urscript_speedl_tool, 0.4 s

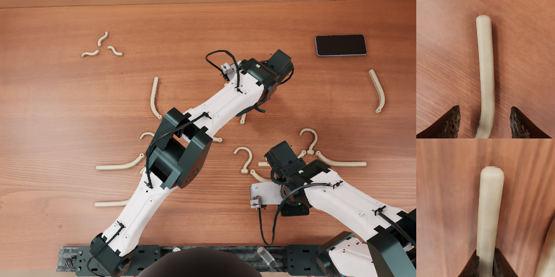R 175 916 135, 1 100 0, -6 0 100, 11. L 63 902 405, -17 95 28, 87 1 50, 39. Camera 930, -3 95 31, 100 3 0

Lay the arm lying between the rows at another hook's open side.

speedl(in_tool([0.000, 0.000, 0.000, 0.00, 0.00, 0.00]), a=5) # right
rq_move(255) # right
speedl(in_tool([-0.010, 0.001, 0.026, 0.00, 0.00, 0.00]), a=5) # left
rq_move(147) # left
